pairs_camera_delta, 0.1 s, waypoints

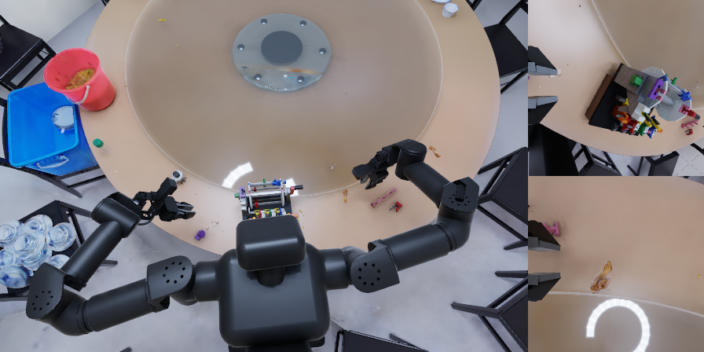R 447 34 1181, -8 55 83, -41 -78 47, 24. L -289 138 1058, 65 20 73, 45 67 -59, 24. Camera 1258, -2 -33 -94

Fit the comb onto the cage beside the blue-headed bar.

R: position x=+49 y=+14 z=+14 rotation rx=+5.3 ry=+0.3 rz=-4.0 grip=+1 | L: position x=-1 y=+1 z=+0 rotation rx=+0.1 ry=-0.1 rz=+0.0 grip=-1
